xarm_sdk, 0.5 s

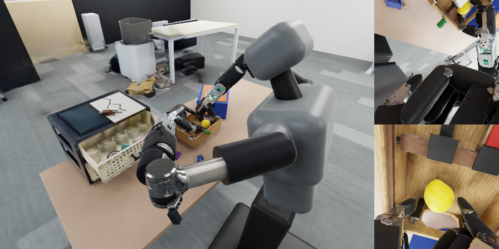R 399 -157 51, -11 -16 -98, 98 14 -13, 58, tips 23 5 163, 10 75 151, -2 34 79, -16 33 80, -26 24 71. L 298 92 241, -25 -78 -57, 66 -57 49, 44, tips -23 13 163, -11 67 149, 2 34 81, 17 33 81, 27 23 72. Camera -56 613 679, 49 -64 -59, -80 -61 0
right.set_servo_cartesian([398.7, -157.4, 50.7, -172.3, 8.0, 99.5])
right.set_gripper_position(476)
right.move_thumb(22.5, 4.7, 163.2)
right.move_index(9.8, 74.9, 151.2)
right.move_middle(-1.9, 34.0, 79.4)
right.move_ring(-16.1, 33.3, 79.9)
right.move_little(-25.7, 24.3, 71.3)
left.set_servo_cartesian([297.5, 91.6, 241.4, 139.4, 41.4, 20.0])
left.set_gripper_position(361)
left.move_thumb(-23.1, 13.1, 163.2)
left.move_index(-10.5, 67.0, 149.1)
left.move_middle(1.6, 33.8, 81.0)
left.move_ring(17.0, 32.6, 80.6)
left.move_little(26.6, 23.3, 71.8)

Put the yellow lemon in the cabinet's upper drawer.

right.set_servo_cartesian([399.5, -157.5, 40.4, -172.2, 7.9, 99.4])
right.set_gripper_position(532)
right.move_thumb(22.6, 5.6, 163.1)
right.move_index(9.8, 74.3, 151.3)
left.set_servo_cartesian([297.5, 91.4, 241.4, 139.3, 41.4, 20.0])
left.set_gripper_position(411)
left.move_index(-10.5, 66.5, 149.0)
